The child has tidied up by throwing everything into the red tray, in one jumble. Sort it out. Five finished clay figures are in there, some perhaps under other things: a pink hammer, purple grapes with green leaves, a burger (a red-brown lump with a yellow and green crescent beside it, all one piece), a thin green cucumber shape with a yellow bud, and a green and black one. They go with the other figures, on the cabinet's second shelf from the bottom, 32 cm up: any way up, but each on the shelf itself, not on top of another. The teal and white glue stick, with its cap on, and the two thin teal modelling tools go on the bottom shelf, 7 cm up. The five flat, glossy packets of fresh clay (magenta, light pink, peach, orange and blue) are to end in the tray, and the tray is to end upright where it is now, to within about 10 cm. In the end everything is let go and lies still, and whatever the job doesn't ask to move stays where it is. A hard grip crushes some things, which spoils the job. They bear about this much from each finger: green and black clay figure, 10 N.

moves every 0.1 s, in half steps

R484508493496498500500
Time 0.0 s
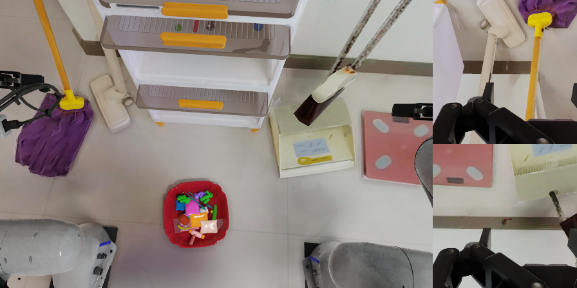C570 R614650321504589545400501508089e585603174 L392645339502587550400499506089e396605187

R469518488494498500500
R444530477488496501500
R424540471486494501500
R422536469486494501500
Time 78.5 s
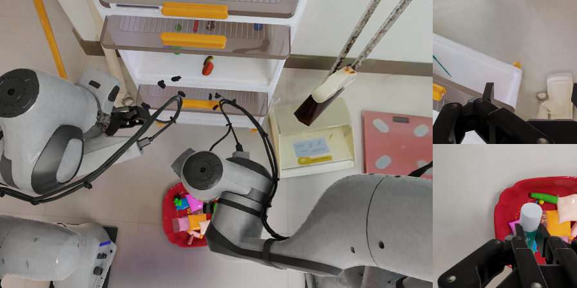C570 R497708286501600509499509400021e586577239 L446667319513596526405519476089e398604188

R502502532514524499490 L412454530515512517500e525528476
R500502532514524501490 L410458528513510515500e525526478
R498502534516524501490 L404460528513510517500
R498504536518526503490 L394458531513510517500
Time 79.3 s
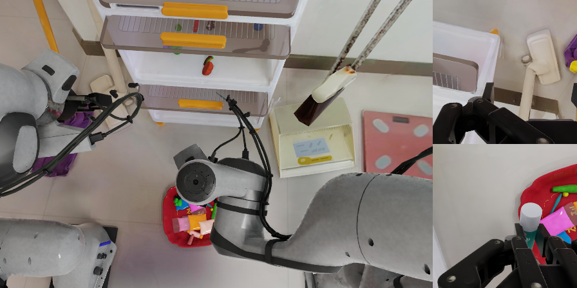C570 R497708293504597522474522406021e583578239 L426657327507592538401511491089e401608185

R496504530514520505490 L405470526511506511500
R494506530514520505490 L405470526511508511500
R494506532516522507490 L401468526511508511500
R494504534518524507490 L392466529511510513500
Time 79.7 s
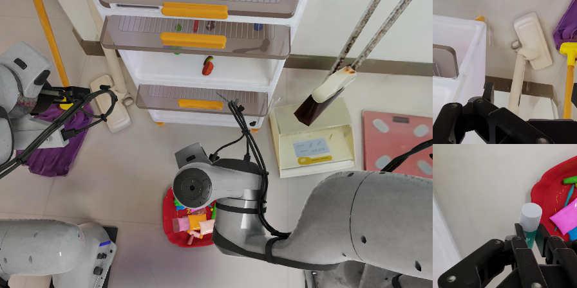C570 R496708296505596529462528412021e582578240 L414653332506590543400508498089e401608184

R496504528514520507490 L407470522509506511500
R494506530517522509490 L405470524509506511500
R494504534519526511490 L403468526509508513500
R494506534519526511490 L403470526507508514500
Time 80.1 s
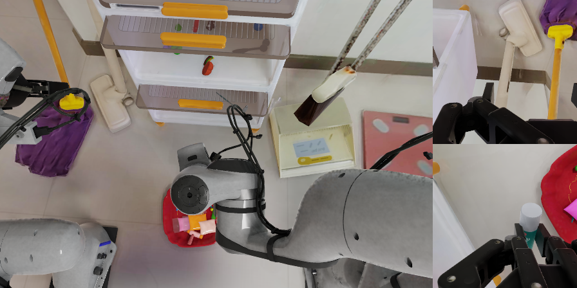C570 R496708300506593536450534420021e580578240 L404648335505588548400504504089e401608185

R494506538521530513490 L409474526505506512500
R493506543525534514490 L415478523505504510500
R493506549527538516490 L435486518500502508500
R493506551529540518490 L451492511498500508500
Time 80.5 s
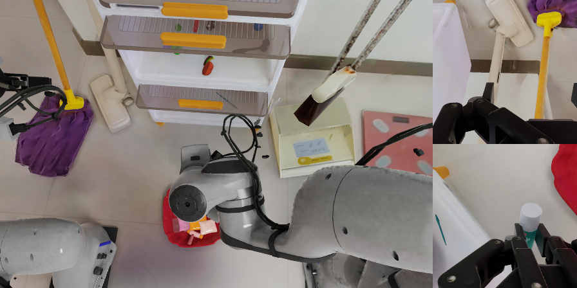C570 R495708305506589546434538435021e577579242 L396645338505586551400501508089e401606186

R495506550529540518490 L464496506496498506500
R495506550529540520490 L468498504496496506500
R495506550529540520490 L470498504496496506500
R497506550529538522490 L470498504496496506500
